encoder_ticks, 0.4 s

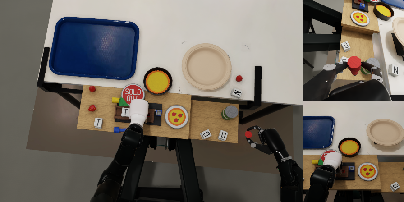R joints 1 -51 -8 -12 -1 0 29, 371 -328 119, 18 71 -68, 96 2 27, 26, tips 0 102 182, 1 142 180, -8 100 123, -30 101 120, -51 110 120. L joints -24 2 -14 -18 93 2 -68, 431 103 35, 4 -25 -97, 100 0 4, 13, tips 12 111 183, 11 142 183, 14 106 127, 37 110 123, 59 116 121. Camera 226 54 1233, 22 2 -98, 9 -100 0
2059,1471,1956,1917,2032,2047,2381,26,0,102,182,1,142,180,-8,100,123,-30,101,120,-51,110,120,1773,2067,1887,1848,3101,2075,1274,13,12,111,183,11,142,183,14,106,127,37,110,123,59,116,121

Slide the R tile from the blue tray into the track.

2059,1471,1956,1917,2032,2047,2381,9,0,101,182,1,142,180,-8,100,123,-30,101,120,-51,110,120,1779,2087,1897,1839,3083,2065,1276,14,12,111,183,11,142,183,14,106,127,37,110,123,59,116,121
